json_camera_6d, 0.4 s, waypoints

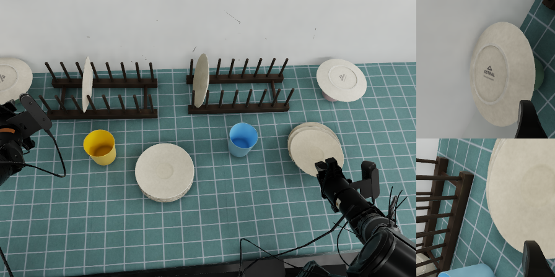R 288 82 881, -13 -41 90, 25 87 43, 27. L -467 -69 842, -30 -52 80, 35 72 60, 32. Camera 910, 9 -42 -90
{"right": {"position": [0.288, 0.082, 0.881], "rotation": [0.958, -0.288, 0.012, 0.255, 0.865, 0.431], "gripper": 0.027}, "left": {"position": [-0.467, -0.069, 0.842], "rotation": [0.888, -0.458, 0.041, 0.346, 0.724, 0.597], "gripper": 0.032}}

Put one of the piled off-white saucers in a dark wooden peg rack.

{"right": {"position": [0.317, 0.137, 0.881], "rotation": [0.992, -0.046, 0.118, -0.013, 0.890, 0.456], "gripper": 0.028}, "left": {"position": [-0.499, -0.058, 0.844], "rotation": [0.926, -0.299, 0.232, 0.086, 0.763, 0.641], "gripper": 0.033}}
